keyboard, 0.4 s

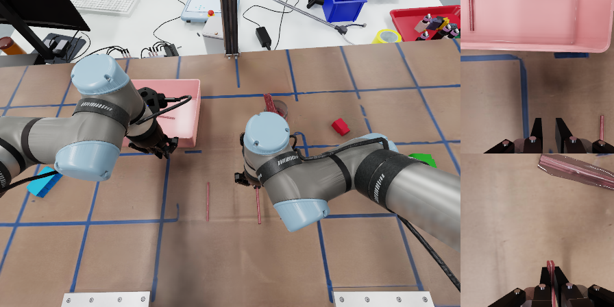R 46 632 180, 0 100 0, 100 0 3, 6. L -226 564 257, 0 100 0, 100 0 -2, 15. Camera 704, -5 91 41, 100 5 0

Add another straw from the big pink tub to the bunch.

R> a74 f25 s2 x3 L> a63 f3 w79 e1
